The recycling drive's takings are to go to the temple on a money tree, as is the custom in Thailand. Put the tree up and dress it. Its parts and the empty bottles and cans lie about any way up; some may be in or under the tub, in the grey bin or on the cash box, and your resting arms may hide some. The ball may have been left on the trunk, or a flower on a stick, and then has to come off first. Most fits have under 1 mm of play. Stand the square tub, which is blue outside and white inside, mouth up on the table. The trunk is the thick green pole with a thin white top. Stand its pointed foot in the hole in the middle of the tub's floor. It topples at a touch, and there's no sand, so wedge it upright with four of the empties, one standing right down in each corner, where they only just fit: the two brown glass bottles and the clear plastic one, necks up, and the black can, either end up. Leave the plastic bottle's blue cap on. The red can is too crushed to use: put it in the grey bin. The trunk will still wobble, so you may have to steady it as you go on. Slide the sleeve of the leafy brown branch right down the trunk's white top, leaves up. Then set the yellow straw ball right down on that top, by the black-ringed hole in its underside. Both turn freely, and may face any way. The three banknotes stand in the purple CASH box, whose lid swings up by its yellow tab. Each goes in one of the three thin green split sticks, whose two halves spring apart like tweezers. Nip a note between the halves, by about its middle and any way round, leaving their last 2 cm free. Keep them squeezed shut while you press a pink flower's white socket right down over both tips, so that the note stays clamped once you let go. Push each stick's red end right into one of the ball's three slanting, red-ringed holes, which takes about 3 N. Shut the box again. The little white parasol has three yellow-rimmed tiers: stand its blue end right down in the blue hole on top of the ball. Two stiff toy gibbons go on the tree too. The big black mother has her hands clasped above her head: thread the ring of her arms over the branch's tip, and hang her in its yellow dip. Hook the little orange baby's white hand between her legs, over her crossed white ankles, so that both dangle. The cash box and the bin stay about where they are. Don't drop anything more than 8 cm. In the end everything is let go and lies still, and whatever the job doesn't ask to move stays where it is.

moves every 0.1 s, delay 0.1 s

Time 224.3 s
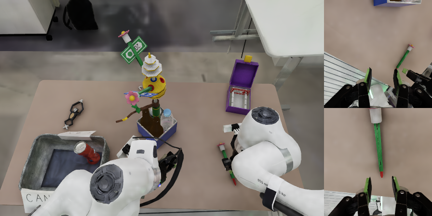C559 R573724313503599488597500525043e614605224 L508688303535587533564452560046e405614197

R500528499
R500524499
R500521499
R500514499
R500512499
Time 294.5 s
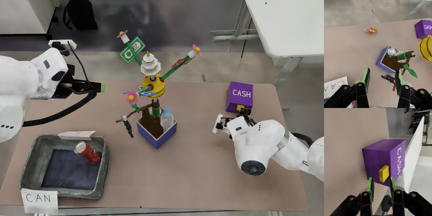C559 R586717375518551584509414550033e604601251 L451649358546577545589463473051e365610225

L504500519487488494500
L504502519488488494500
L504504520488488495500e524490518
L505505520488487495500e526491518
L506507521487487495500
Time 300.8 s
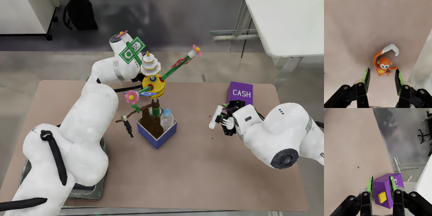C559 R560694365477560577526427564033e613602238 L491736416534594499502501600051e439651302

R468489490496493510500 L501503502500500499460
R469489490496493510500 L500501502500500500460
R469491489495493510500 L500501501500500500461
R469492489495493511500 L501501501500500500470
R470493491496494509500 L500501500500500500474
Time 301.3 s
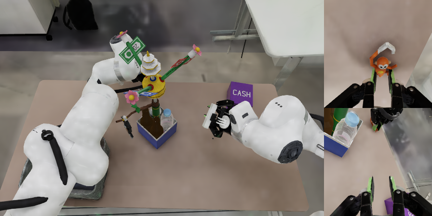C559 R542689359455560566530440574033e622604245 L491737416534594499502501600026e439652303

R469495490495493510500 L500501501500500500475
R468495490494493511500 L500501500500500500475
R473496492495493509500
R477497493495494508500
R479497494495494508500
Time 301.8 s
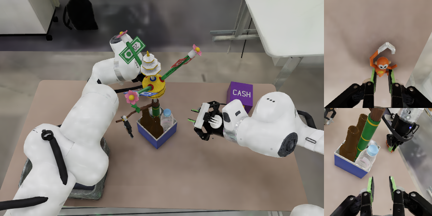C559 R528687354439557555529452583033e631607256 L491737416534594499502501600026e439652303

R478497494495494508500
R485498496497496506500
R489498497497497505500
R489498497497497505500
R490499497497496504500
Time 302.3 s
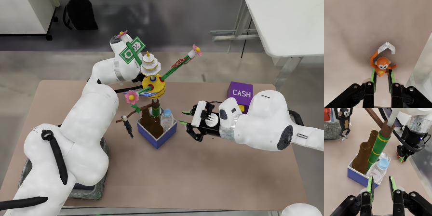C559 R519686351428554544527462589033e637612267 L491737416534594499502501600026e439652303

R492499498498497503500
R493498498498497503500
R492498498498498504500
R492499498498498504500
R495499499499498503500
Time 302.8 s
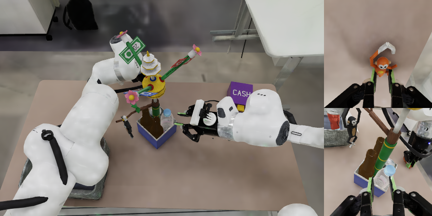C559 R515686349423551539525468591033e639615273 L491737416534594499502501600026e439652303

R497499500
R499498501
R499498500
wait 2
L499488499
L498475498
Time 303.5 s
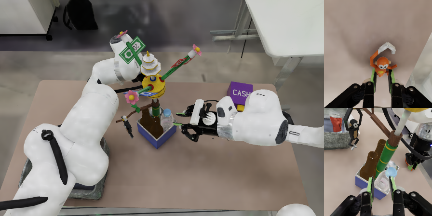C559 R514686349422550538524468592033e641617275 L491737416534594499502501600026e438651302

L490462490
L481459482
L472464473
L470466470
L466467468
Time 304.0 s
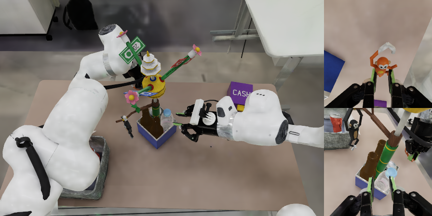C559 R514686349422550538524468592033e641617275 L483720409534594498502501600026e435636294

L465467467
L465468466
L466468466
L466467467
L465467467
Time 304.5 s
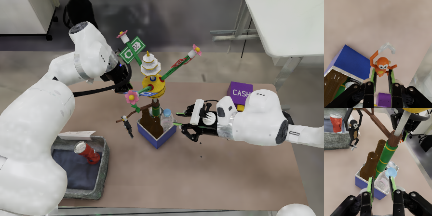C559 R514686349422550538524468592033e641617275 L464702390534594498502501600026e422615275

L465467467
L466468466
L480481480
L494494494
L503504503
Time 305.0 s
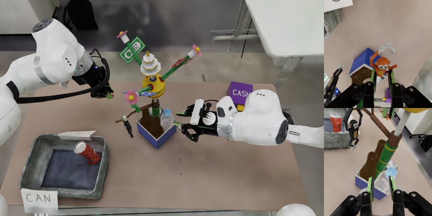C559 R514686349422550538524468592033e641617275 L452691377534594499502501600026e407606262

L502501503
L499495500
L498495500
hold
hold
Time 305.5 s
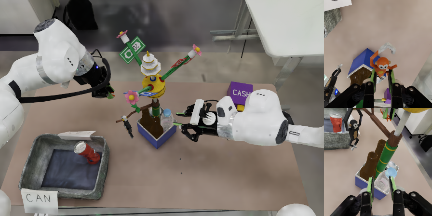C559 R514686349422550538524468592033e641617275 L452691378534594499502501600026e408606263

hold
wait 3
L500501498500501501490e499499499
L499503492500503502490e495498496
L498505483500506504490e490496491
L496505474501509506490e484494485
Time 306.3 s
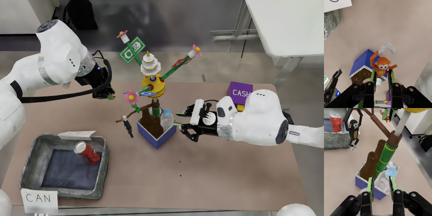C559 R514686349422550538524468592033e641617275 L452693375532595497507501600026e407605261

L495505468503511509490e481493479
L494505464504513511490e479493475
L493503462506515513490e479493470
L491499462509517515490e479494465
L488496464513518518490e480496458
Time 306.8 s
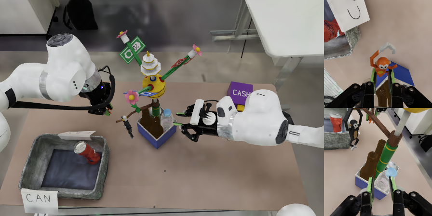C559 R514686349422550538524468592033e641617275 L450694359514599498530498595026e399603251

L486493466515519520490e482498454
L482491471517519522490e486501451
L480488476519519523490e490504449
L479487480521518524490e494507446
L479486483521517525490e499510447
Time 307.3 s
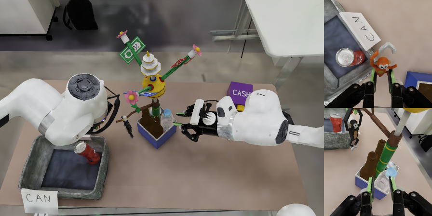C559 R514686349422550538524468592033e641617275 L442689343476592531568493573026e393604226

L479485488520516526490e503512450
L480485492519514526490e507514455
L481486494517511524490e509514460
L484487495515509521490e510514465
L487489497512508518490e509513472
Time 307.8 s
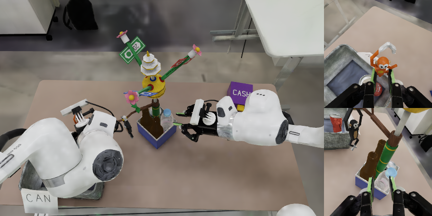C559 R514686349422550538524468592033e641617275 L433681338452561563584509554026e395609205

L490492499509506514490e508510479
L494496499505503508490e506506488
L498498500502501502490e503503495
L499498501
hold
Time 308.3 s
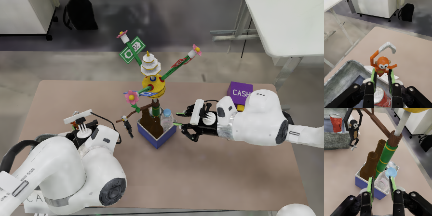C559 R514686349422550538524468592033e641617275 L430679337449550570585516550026e397612198

hold
hold
hold
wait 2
L511501498
L522502497
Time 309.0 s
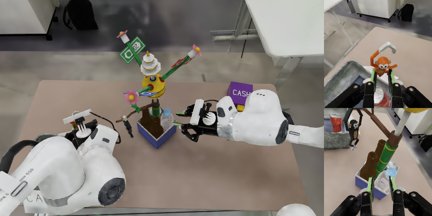C559 R514686349422550538524468592033e641617275 L430679337449549571585516550026e397612199

L531510495
L531516496
L525516497
L523517497
L523521496
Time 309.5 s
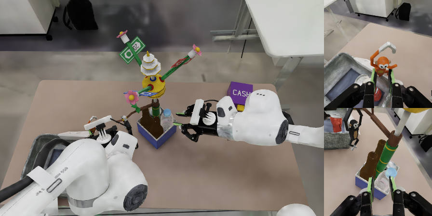C559 R514686349422550538524468592033e641617275 L444685336450549571585516549026e403608207

L522522496
L518523499
L516526500
L515527498
L514528499
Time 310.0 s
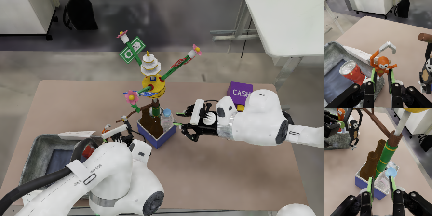C559 R514686349422550538524468592033e641617275 L454700334449550571585516550026e410605219

L511526500
L510528500
L506516500
L505510501
L504511500
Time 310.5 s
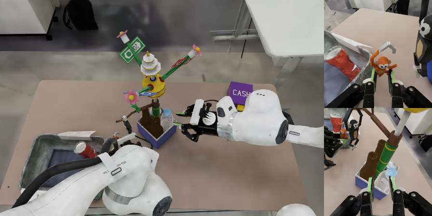C559 R514686349422550538524468592033e641617275 L458710334449549571585516550025e415603233

L504516499
L503513500
L503508501
L503506500
L502507500
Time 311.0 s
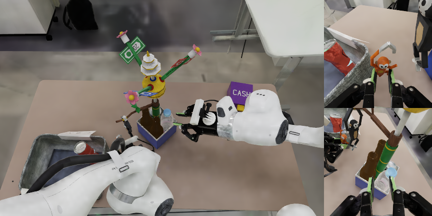C559 R514686349422550538524468592033e641617275 L460716333449549571585516550025e416604240

L502507501
L502507500
L502505499
L501502500
hold
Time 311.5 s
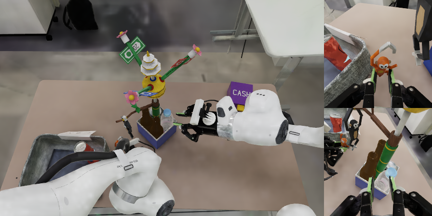C559 R514686349422550538524468592033e641617275 L460719333449549571585516550025e417604245

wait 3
L507501503499501500490
L513501507498503499490
L514500508
L509500508
L508500506
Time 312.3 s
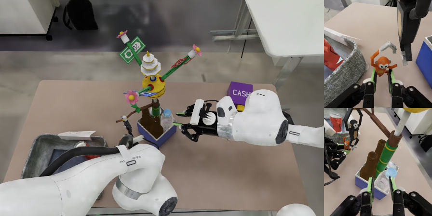C559 R514686349422550538524468592033e641617275 L464718336452551571587516547025e417604248

L508500505
L507500504
L505501503
L504504503
L504505502
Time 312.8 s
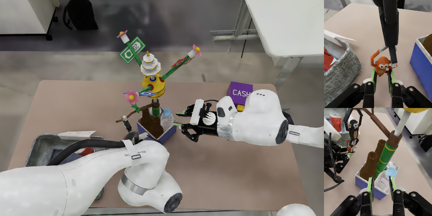C559 R514686349422550538524468592033e641617275 L468719338452551571587516547025e418606254

L504506502
L503506502
L502505501
L501505501502499498490
L502505501503499496490
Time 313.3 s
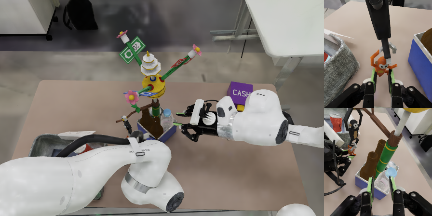C559 R514686349422550538524468592033e641617275 L469722339452551571586515548025e419607259

L502506501503500497490
L500504500
hold
hold
hold
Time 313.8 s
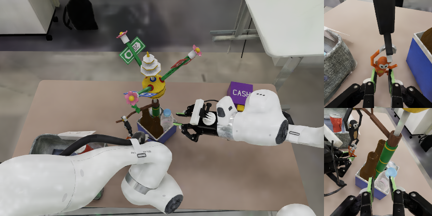C559 R514686349422550538524468592033e641617275 L470723339453550573587511548025e419607261

hold
L500500499500500500516
L500500499500500500516
L500500500500500500516
L500500500500500500509
hold
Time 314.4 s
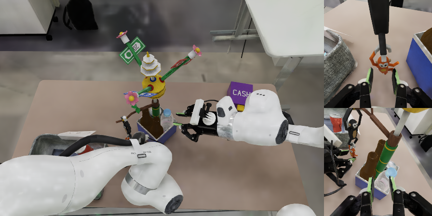C559 R514686349422550538524468592033e641617275 L470723339453550573587511549042e419607260

hold
L503493494
L507487489
L511479483
L512476480
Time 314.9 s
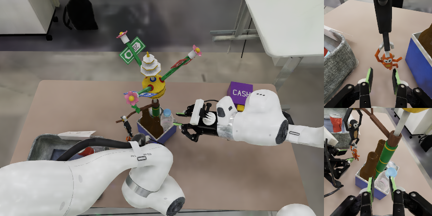C559 R514686349422550538524468592033e641617275 L472719335453550573587511548041e419606256

L513486476
L515495475
L514503478
L508502490
L506500492
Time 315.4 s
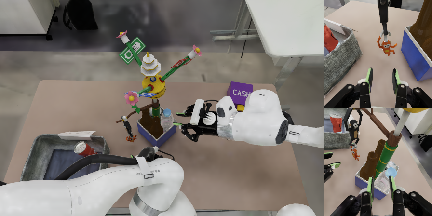C559 R514686349422550538524468592033e641617275 L479715325453550573587511548041e420606252

L506500490
L508500487
L506500491
L504500494
L504500494
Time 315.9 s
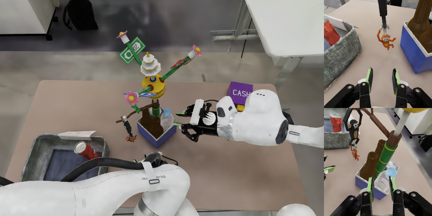C559 R514686349422550538524468592033e641617275 L481715321453550573587511548041e421606253

L505500493
L505500493
L504500495
L502500497
hold
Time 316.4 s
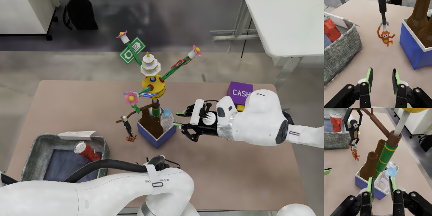C559 R514686349422550538524468592033e641617275 L483715318453550573587511548041e422606254

hold
hold
hold
hold
hold
hold
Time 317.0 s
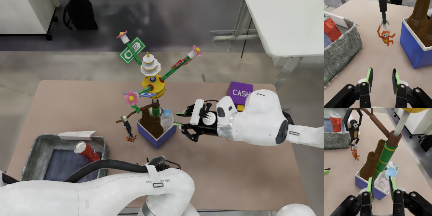C559 R514686349422550538524468592033e641617275 L483715318453550573587511548041e422607254

hold
hold
hold
hold
hold
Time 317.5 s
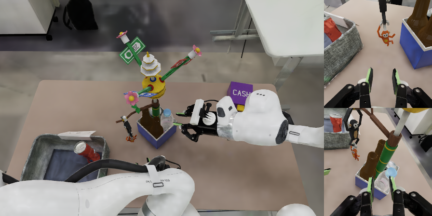C559 R514686349422550538524468592033e641617275 L483715318453550573587511548041e422607254

hold
hold
hold
hold
hold
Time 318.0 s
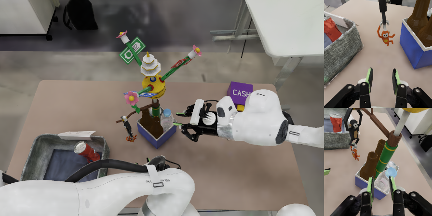C559 R514686349422550538524468592033e641617275 L483715318453550573587511548041e422607254

done
